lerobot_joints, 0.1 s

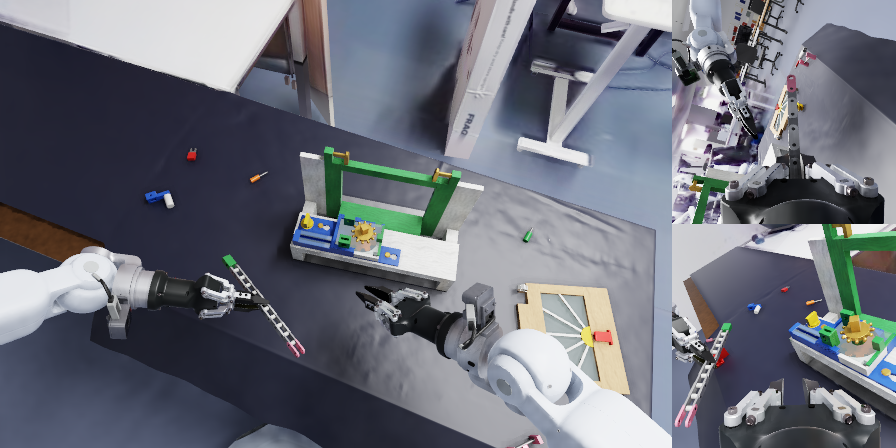R joints 19 23 -71 117 92 -21 -14, 424 -25 174, 29 80 -53, 78 -52 -36, 22. L joints -6 -4 76 -108 25 -43 -18, 352 144 155, 24 -93 -27, -40 15 -90, 12. Camera 198 -45 898, 42 14 -90, 31 -95 0
{"right_j1.pos": 18.7, "right_j2.pos": 23.2, "right_j3.pos": -70.7, "right_j4.pos": 117.1, "right_j5.pos": 92.5, "right_j6.pos": -20.9, "right_j7.pos": -13.6, "right_grip.pos": 25, "left_j1.pos": -5.6, "left_j2.pos": -4.0, "left_j3.pos": 76.0, "left_j4.pos": -108.3, "left_j5.pos": 25.1, "left_j6.pos": -43.0, "left_j7.pos": -18.2, "left_grip.pos": 13}

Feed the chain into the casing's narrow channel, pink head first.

{"right_j1.pos": 19.9, "right_j2.pos": 23.0, "right_j3.pos": -71.0, "right_j4.pos": 122.9, "right_j5.pos": 84.5, "right_j6.pos": -20.4, "right_j7.pos": -3.7, "right_grip.pos": 25, "left_j1.pos": -7.6, "left_j2.pos": -1.7, "left_j3.pos": 75.4, "left_j4.pos": -108.5, "left_j5.pos": 10.6, "left_j6.pos": -43.4, "left_j7.pos": -3.4, "left_grip.pos": 0}
